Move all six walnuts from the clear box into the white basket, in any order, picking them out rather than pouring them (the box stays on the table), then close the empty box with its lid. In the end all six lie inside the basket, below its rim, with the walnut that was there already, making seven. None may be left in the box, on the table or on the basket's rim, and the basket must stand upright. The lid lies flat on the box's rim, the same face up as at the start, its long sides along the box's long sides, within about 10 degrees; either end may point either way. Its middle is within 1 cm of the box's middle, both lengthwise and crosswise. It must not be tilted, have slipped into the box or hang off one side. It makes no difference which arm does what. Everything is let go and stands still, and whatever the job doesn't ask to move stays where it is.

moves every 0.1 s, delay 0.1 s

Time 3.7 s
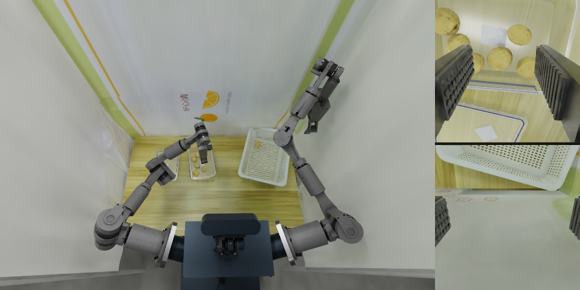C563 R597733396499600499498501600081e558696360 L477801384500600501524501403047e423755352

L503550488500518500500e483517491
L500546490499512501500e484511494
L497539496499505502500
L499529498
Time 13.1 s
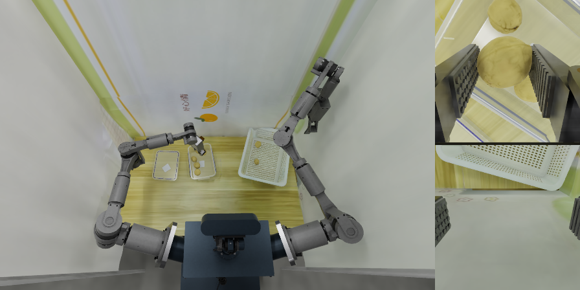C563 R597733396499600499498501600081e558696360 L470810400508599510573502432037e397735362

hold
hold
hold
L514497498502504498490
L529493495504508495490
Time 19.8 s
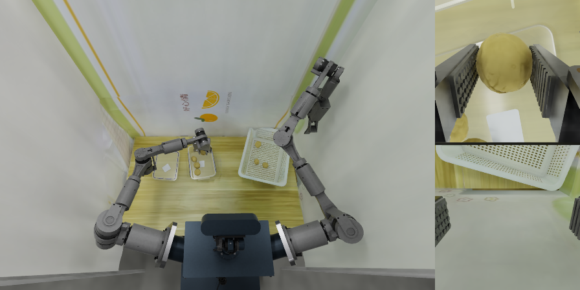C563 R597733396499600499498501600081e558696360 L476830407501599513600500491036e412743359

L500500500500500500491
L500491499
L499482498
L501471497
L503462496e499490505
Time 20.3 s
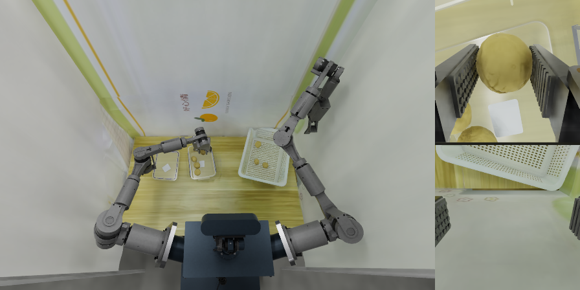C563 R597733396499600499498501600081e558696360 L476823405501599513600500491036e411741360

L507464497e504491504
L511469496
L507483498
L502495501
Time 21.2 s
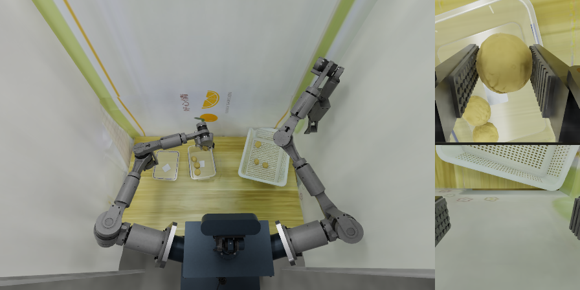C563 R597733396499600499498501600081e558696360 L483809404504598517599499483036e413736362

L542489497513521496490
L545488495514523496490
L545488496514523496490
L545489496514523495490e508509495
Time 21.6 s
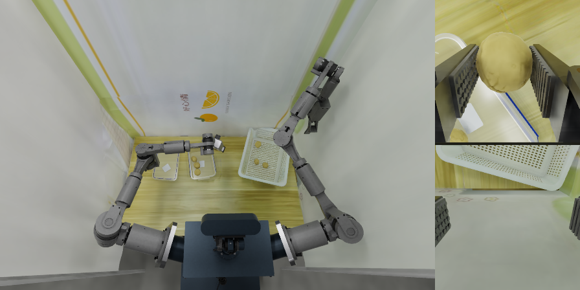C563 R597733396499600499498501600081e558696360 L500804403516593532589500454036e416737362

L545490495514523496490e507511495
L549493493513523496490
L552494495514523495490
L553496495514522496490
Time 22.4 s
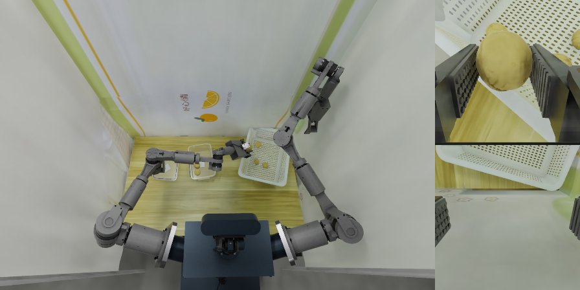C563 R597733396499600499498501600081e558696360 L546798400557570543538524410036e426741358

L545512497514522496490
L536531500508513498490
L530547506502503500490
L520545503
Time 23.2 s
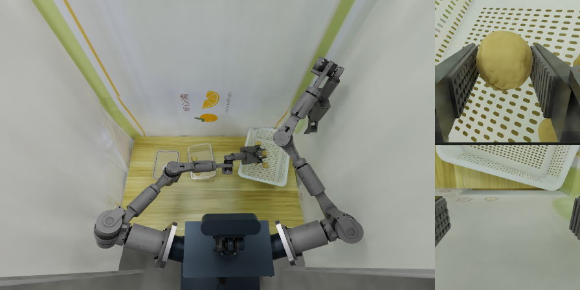C563 R597733396499600499498501600081e558696360 L570822403570562537516537408042e446749346

L500503499
hold
hold
hold
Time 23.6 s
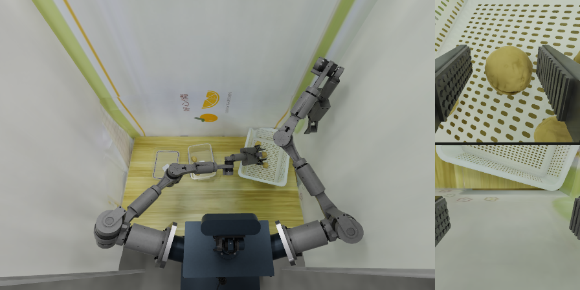C563 R597733396499600499498501600081e558696360 L570823402570562537516537408049e447750345

L499487500
L498474499
L496457500
L494446499
L479450498501504504500
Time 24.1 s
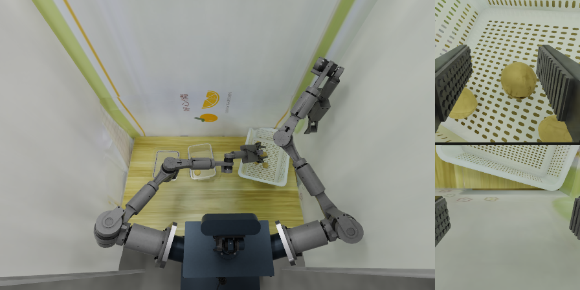C563 R597733396499600499498501600081e558696360 L569810401569562536516537408049e442743351

L465459495501508509500
L452477495500512514500
L443491495500515517500
L440496496501515517500
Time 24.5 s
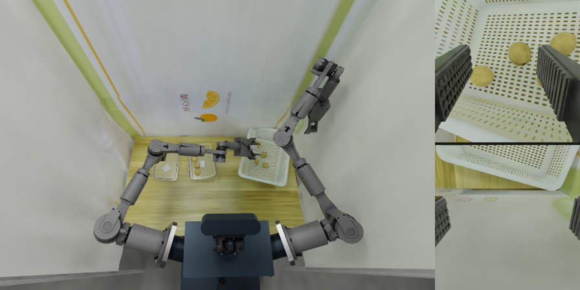C563 R597733396499600499498501600081e558696360 L552798397563574526495537407049e429725362

L440498496501515517500
L440499495500515517496
L441498494500514517500
L442499494500514517500
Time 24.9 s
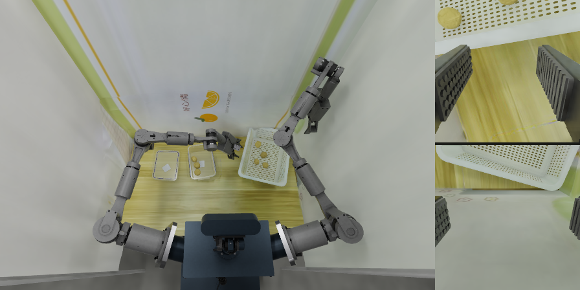C563 R597733396499600499498501600081e558696360 L525798393544589512463530412047e419712366

L441500494499515517500e484495502
L441502494499515517500e486499502
L443504492500515516500
L443511493500512514500
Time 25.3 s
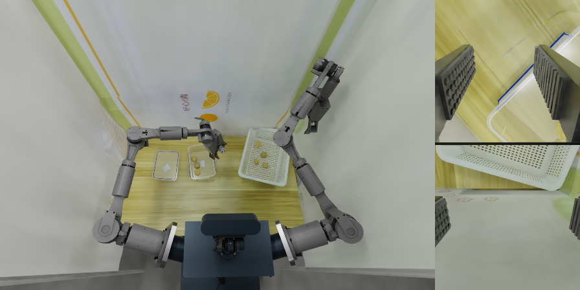C563 R597733396499600499498501600081e558696360 L499799389520598503437515424045e412708367

L445517493500510512500
L448523494500508509500
L452527494500505507500e472522499
L464523495500503505500e478522498
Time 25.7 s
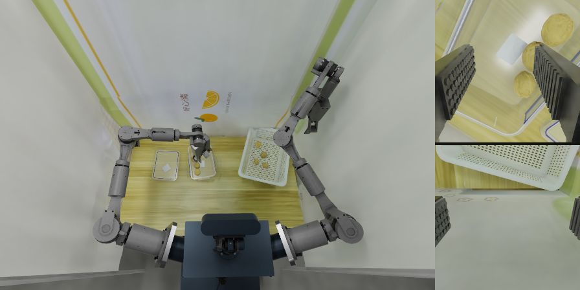C563 R597733396499600499498501600081e558696360 L475807386504600501425504434045e404709367

L478517495499502502500
L489508498
L498502500
hold
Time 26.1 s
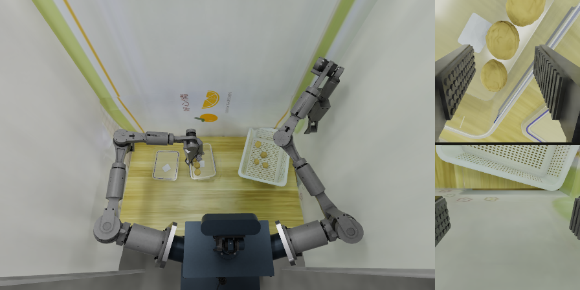C563 R597733396499600499498501600081e558696360 L466813384500600500423500436045e398715366

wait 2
L503509501
L506519503
L504525501
L502528499
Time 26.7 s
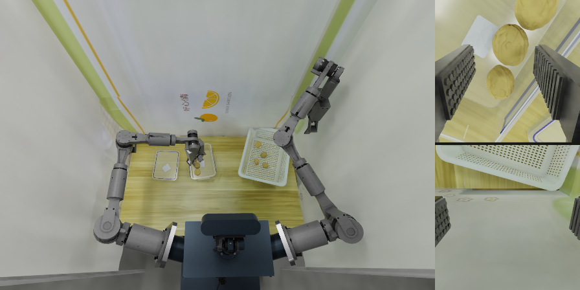C563 R597733396499600499498501600081e558696360 L468818385500600501423501436045e400717366

L500523499
L499517499
L499515500e502515497
L500513500e502515497
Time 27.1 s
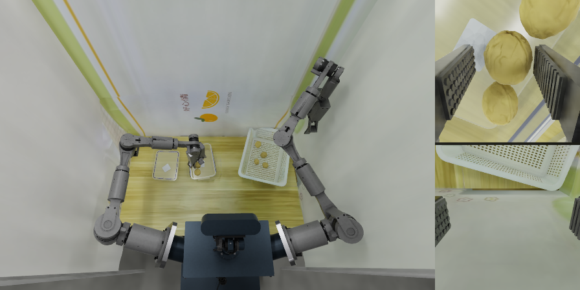C563 R597733396499600499498501600081e558696360 L469828385500600501423501436045e402723365

L501508498499500500481
L500502499500500500481
L500500500500500500489
L500500500500500500492
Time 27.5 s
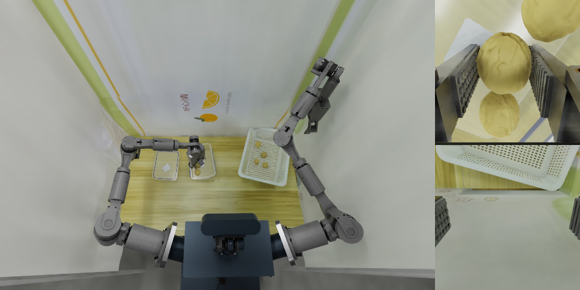C563 R597733396499600499498501600081e558696360 L469830385500600500423500436035e402726365

L500500500500500500492
L500500500500500500492
L500491501
L500482500
L502471501
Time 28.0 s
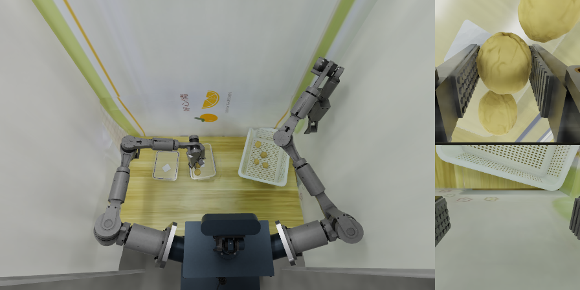C563 R597733396499600499498501600081e558696360 L469826385500600500423500436035e402723365

L504462501
L508464502
L510469503e506490502
L507483502e504498500
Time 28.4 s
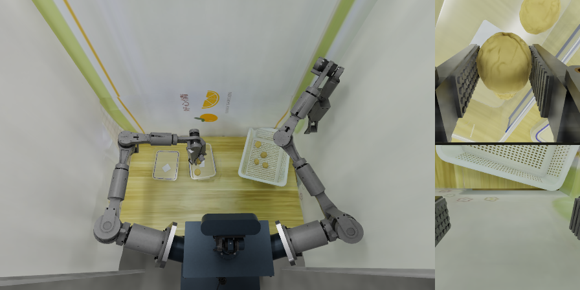C563 R597733396499600499498501600081e558696360 L471812385500600500423500436035e402717366

L504496500
hold
hold
L513493498498496498490
L526486497497491496490
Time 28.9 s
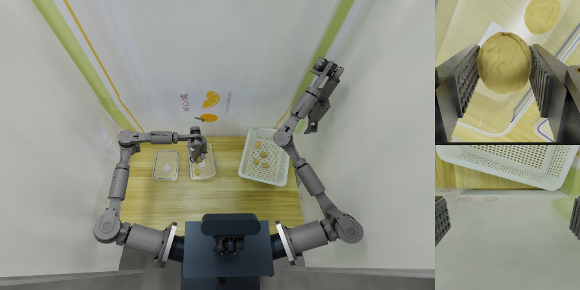C563 R597733396499600499498501600081e558696360 L473810385501600500424500435035e403716367

L544479497496486492490
L556475496494482490490
L562479495494482490490
L565485494494482490490e533513495
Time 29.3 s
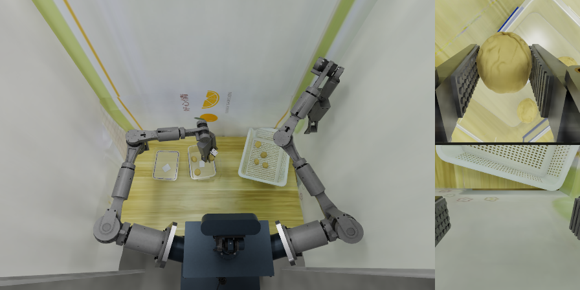C563 R597733396499600499498501600081e558696360 L496800384516599494445504417035e414716366

L565491494494483490490e535519492
L567496492494483489490
L566499492494483490490
L566499493494483491490
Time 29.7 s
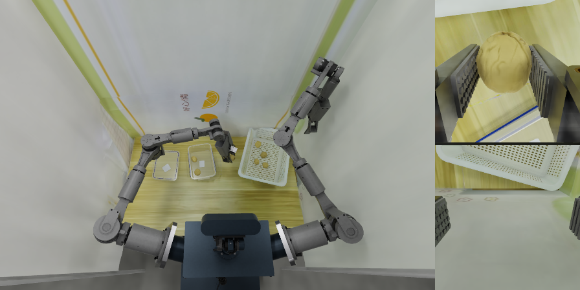C563 R597733396499600499498501600081e558696360 L521798383532595492467503406035e427721364

L561513493494484492490
L556526493495487492490
L536541493497493496490
L518549494
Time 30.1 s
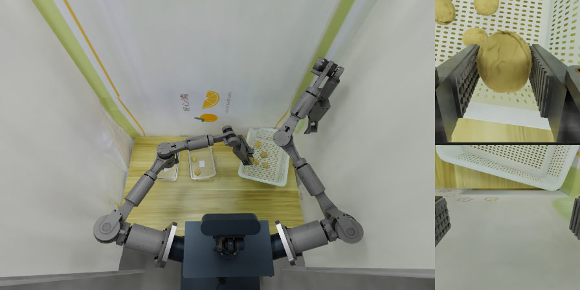C563 R597733396499600499498501600081e558696360 L548807381546589494489499401035e443729356

L509538496
L505525497
L504519498500500500515
L503516499500500500515
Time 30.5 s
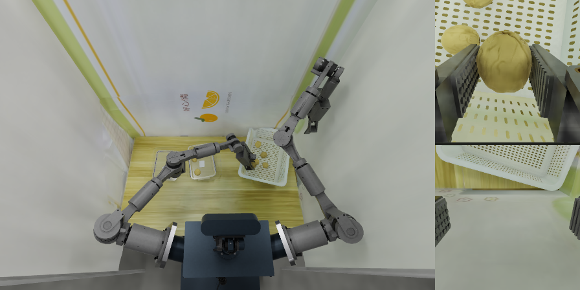C563 R597733396499600499498501600081e558696360 L551819381545589494489499401036e450735351

L502509499500500500513
L500502500
hold
hold
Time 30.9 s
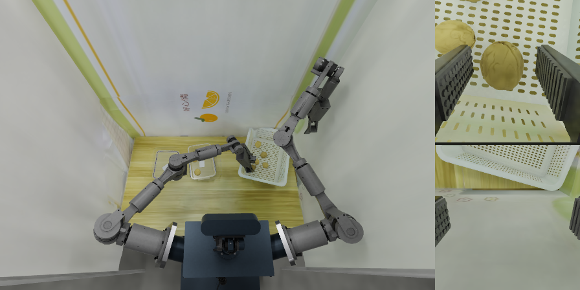C563 R597733396499600499498501600081e558696360 L551823381545589494489499401048e450736350

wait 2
L498488500
L496475500
L489459503
L483449503
L466458503501498505500
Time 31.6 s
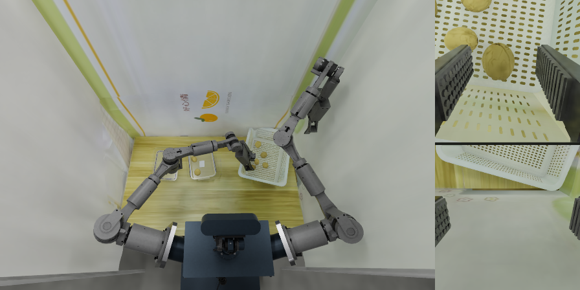C563 R597733396499600499498501600081e558696360 L548810380545589494489498401048e444730355

L451471501501495510500e466469521
L444486499501494510500
L440498500501494511500
L439502498501494512496
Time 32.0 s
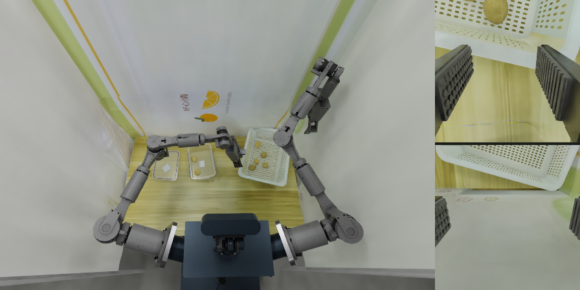C563 R597733396499600499498501600081e558696360 L523800379531595497499497400048e428719364

L440502498501494511500
L440505498501494511500e469504505
L440508497500493512500e472509503
L443513495500495509500
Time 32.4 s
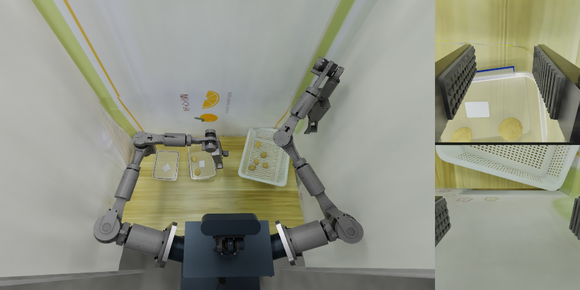C563 R597733396499600499498501600081e558696360 L497803376512599500510498400043e413718366

L443516496500496507500
L444519497500496506500
L448521497500497506500e465518496
L462516497500497505500e475517495
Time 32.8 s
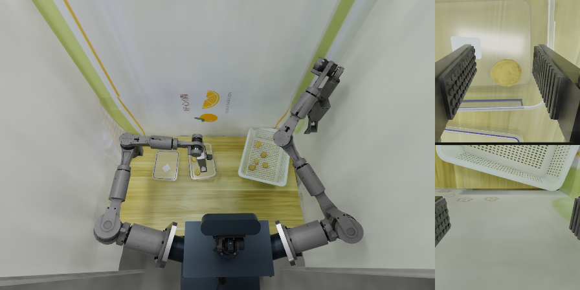C563 R597733396499600499498501600081e558696360 L473810375502600501515500401043e400722366

L476511497500498502500
L488505499
L496501500
hold
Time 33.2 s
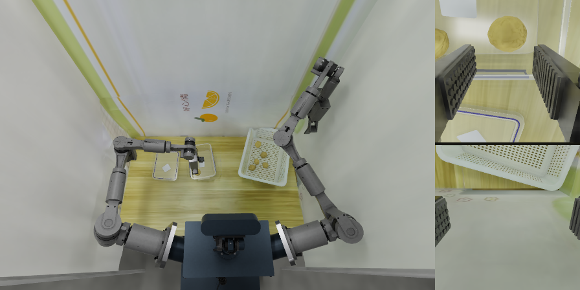C563 R597733396499600499498501600081e558696360 L466813374500600500517500401043e394726364

hold
L504507501500500500506
L507515501500500500506
L505523500500500501507
L503528500
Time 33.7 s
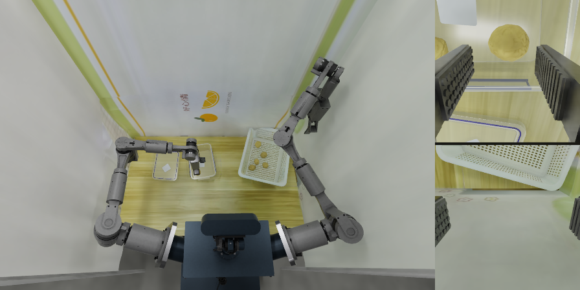C563 R597733396499600499498501600081e558696360 L469819375500600501517501401048e396728364

L502525499
L500520499
L499516499e499515495
L499515499e499514495
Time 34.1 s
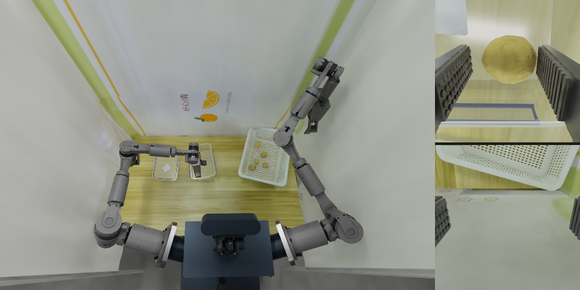C563 R597733396499600499498501600081e558696360 L469827375500600501517501401049e398733363

L500509498499500499478
L500502499500500500478
L500500500500500500485
L500499500500500500487
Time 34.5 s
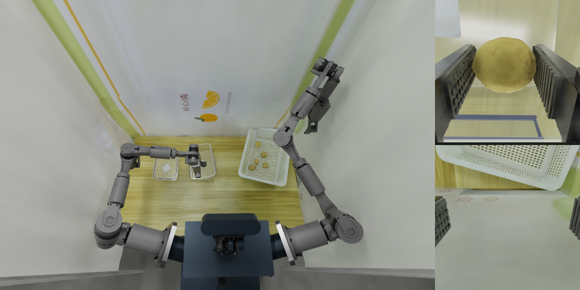C563 R597733396499600499498501600081e558696360 L469830374500600501517501401041e398736362

L500500500500500500487
L500500500500500500487
L499491500
L500482500
L503470502
L504462502
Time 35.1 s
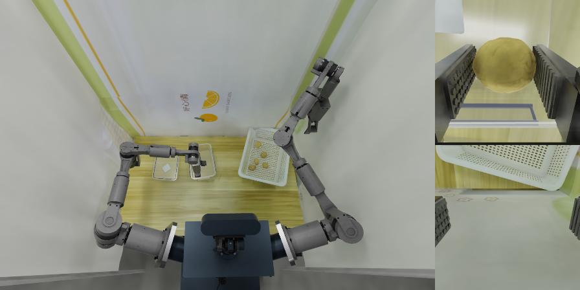C563 R597733396499600499498501600081e558696360 L469823374499600500517500401041e398733363

L508464503
L510469503e508490503
L506483502e505498501
L503496500
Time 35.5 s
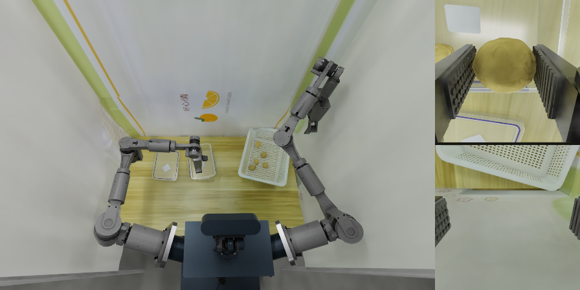C563 R597733396499600499498501600081e558696360 L472811375500600501517501401041e400727364

hold
hold
L514496504503501497490
L527493508505503495490
L542488511508505493490
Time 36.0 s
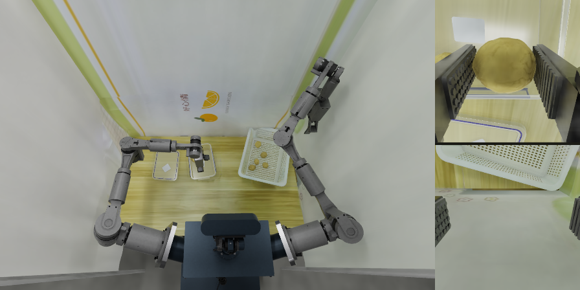C563 R597733396499600499498501600081e558696360 L477809376503600504515504401041e403727365

L554484515511505490490
L559484516511506490490e527506497
L560485516511506490490e528509496
L561488514511506489490
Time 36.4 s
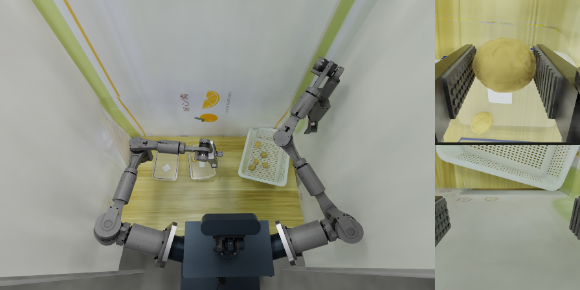C563 R597733396499600499498501600081e558696360 L502802385520596521508520402041e414728364

L560491515511506490490
L561495516510505491490
L561497515510505492490
L560499515510505492490e534513487
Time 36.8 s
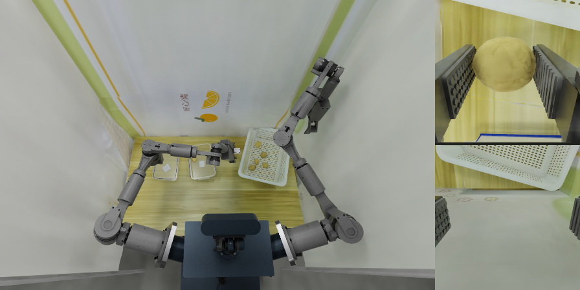C563 R597733396499600499498501600081e558696360 L526799392534588533505533406041e425730362

L561500516510505491490e534514485
L555517515508504492490
L548531516507504494490
L531541511503502498490
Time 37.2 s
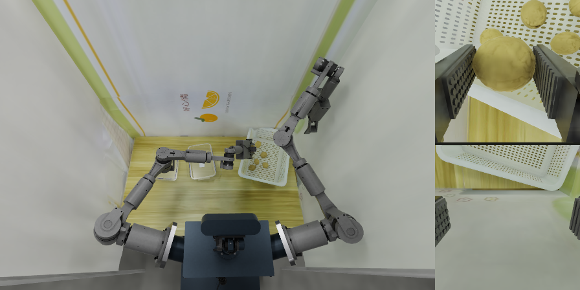C563 R597733396499600499498501600081e558696360 L554804402548576543503548412041e440737354

L516547508
L509535505
L504523501
L503518500500500500515e507499496
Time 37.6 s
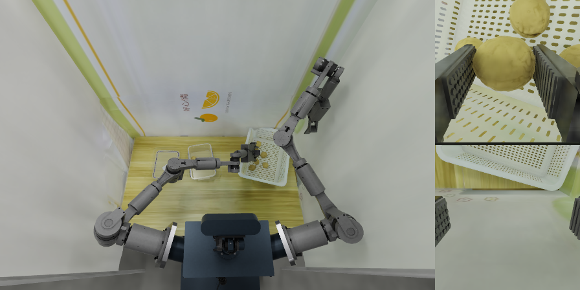C563 R597733396499600499498501600081e558696360 L558819405548576543503548412041e449743348

L501516502500500500515e507492500
L500508502501501500513
L499501501501500501505
hold
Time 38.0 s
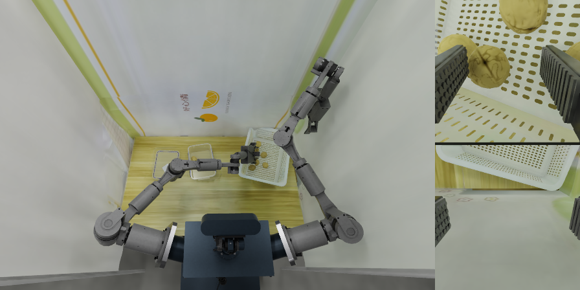C563 R597733396499600499498501600081e558696360 L558824406548576544503548412054e451742347

hold
hold
hold
hold
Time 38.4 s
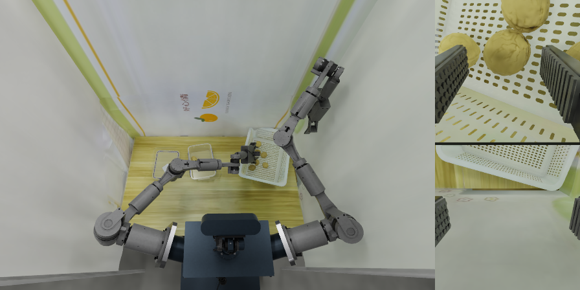C563 R597733396499600499498501600081e558696360 L559824405548576544503548412054e451742347

L499486500
L499473499
L496456498
L493443497
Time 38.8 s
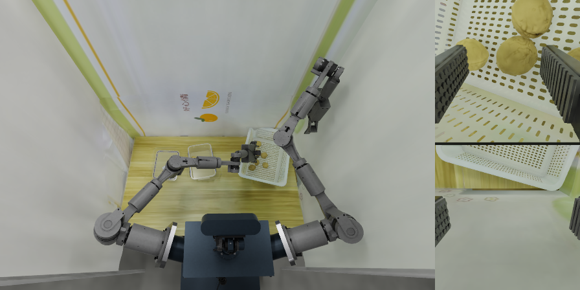C563 R597733396499600499498501600081e558696360 L558813404547577543503548412054e448735352

L475449498497498502500
L458461497493496506500
L447479498490495508500
L441494498489494509500
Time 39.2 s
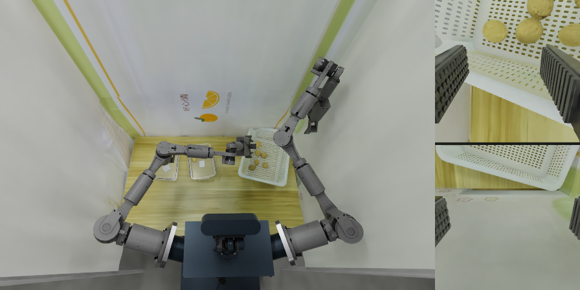C563 R597733396499600499498501600081e558696360 L541797402539584537504539408054e437723360

L438500498489493509500
L438500498489494509500
L438500498489494509500
L438500498490493509500
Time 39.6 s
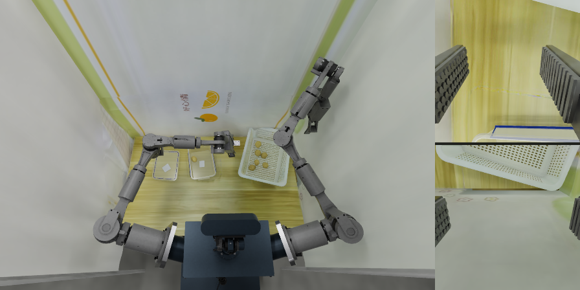C563 R597733396499600499498501600081e558696360 L517798400525593526508525403054e425719364

L438502498489494510496e473503504
L438504498489494510500e475507503
L441511496490493508500
L441516497491494507500
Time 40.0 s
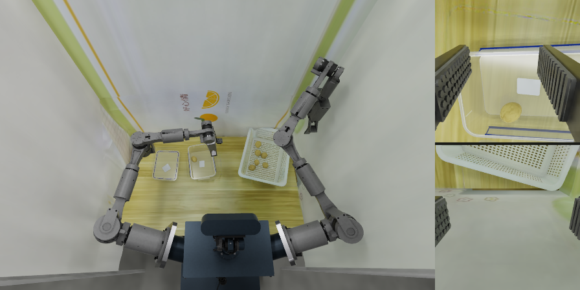C563 R597733396499600499498501600081e558696360 L490800397509599511515510402050e413719366

L445523497493496505500
L450529497495498504500
L463525498497498503500e476522495
L475518498e484519495
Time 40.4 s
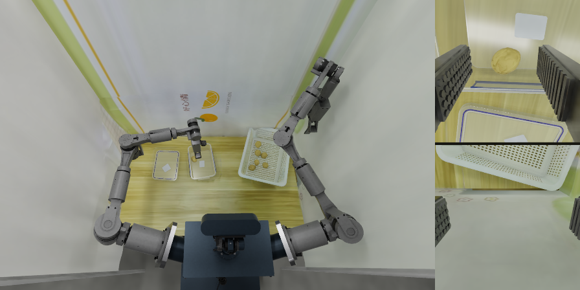C563 R597733396499600499498501600081e558696360 L465811396500600502521502402050e400724365

L489509497
L497502499
hold
hold
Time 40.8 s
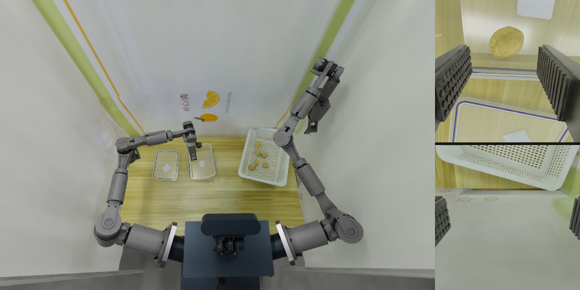C563 R597733396499600499498501600081e558696360 L463813395500600501521501402050e396728364

hold
L500511501
L500523501
L499526500
L499524500
L499520500
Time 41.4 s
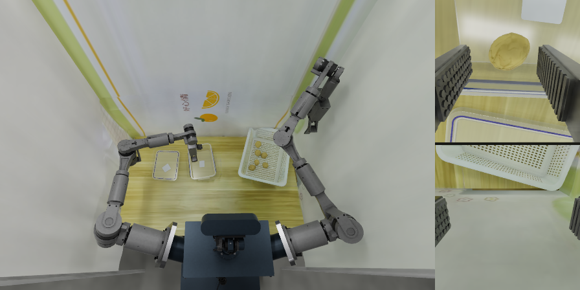C563 R597733396499600499498501600081e558696360 L463821396501600501521501402050e397732363

L499517499
L500515499
L500514499
L500508500499500501477
